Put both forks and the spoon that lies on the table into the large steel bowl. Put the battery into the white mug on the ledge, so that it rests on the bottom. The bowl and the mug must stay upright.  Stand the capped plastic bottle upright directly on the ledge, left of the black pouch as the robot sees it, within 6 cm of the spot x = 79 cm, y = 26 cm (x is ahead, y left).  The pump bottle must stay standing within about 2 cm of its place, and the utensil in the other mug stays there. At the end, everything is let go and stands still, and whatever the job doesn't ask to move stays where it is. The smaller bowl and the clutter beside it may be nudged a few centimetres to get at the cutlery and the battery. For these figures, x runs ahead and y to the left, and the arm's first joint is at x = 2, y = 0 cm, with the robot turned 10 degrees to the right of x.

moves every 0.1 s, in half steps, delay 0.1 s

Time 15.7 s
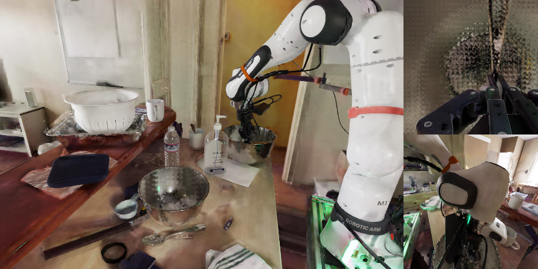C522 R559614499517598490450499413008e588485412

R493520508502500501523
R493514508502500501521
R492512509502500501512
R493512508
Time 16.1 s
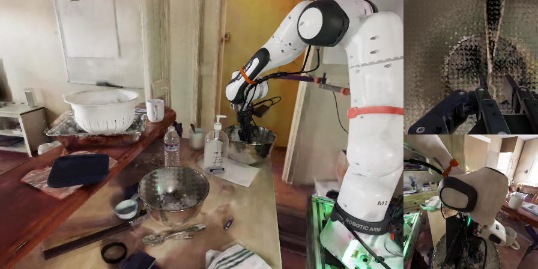C522 R559616499517598489450499413031e587486413

R493512508
R493510508
R495510506
R496506505
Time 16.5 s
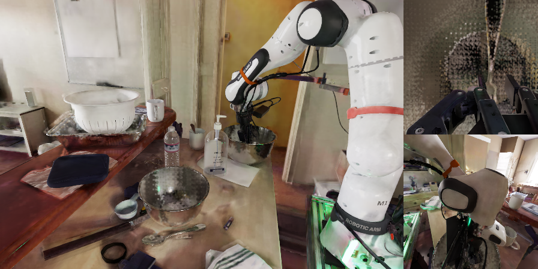C522 R558617499517598490450500413031e586486413

R499502504
R499498504
R499498504
R500476503
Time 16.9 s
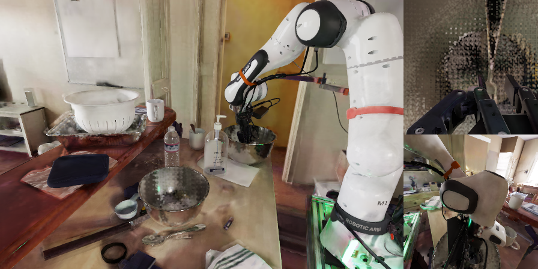C522 R558617499517598490450500413031e586487414

R502458501
R502416494499506502500
R506376484497510500500
R512354444496528502500
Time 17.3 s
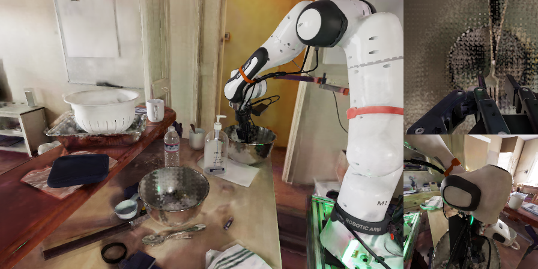C522 R557611501516598490449500414031e588485411

R518346407496542502500
R519368363495552503516
R518394330495556503516
R511430302493560502513
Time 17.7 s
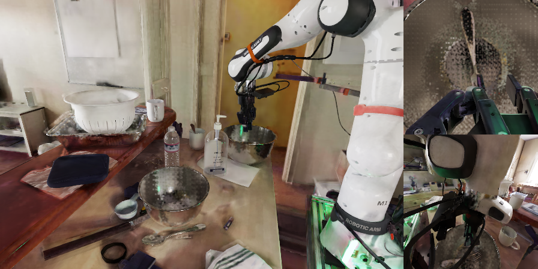C522 R557589488510598485428497430045e600478399

R504456289492562501500
R494484285492562501500
R488500285490562502500
R483520291489564501500
